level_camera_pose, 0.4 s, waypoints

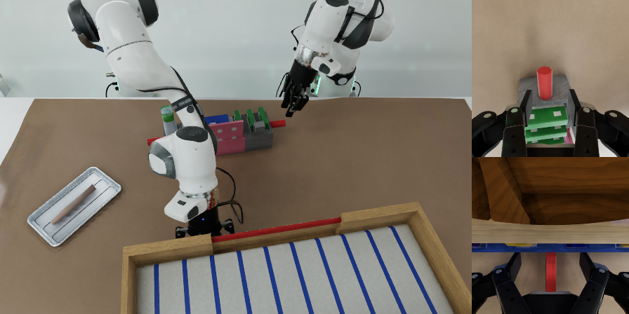R -68 830 302, 8 87 -49, -99 -1 -17, 81. L 164 739 750, -25 95 -18, 18 -13 -98, 45. Camera 860, 0 80 60, 100 0 0
R483707325508587451401499483081 L541685438475595482518487402045

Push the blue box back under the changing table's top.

R484705319510582444401500483080 L541685438475595483518487403045
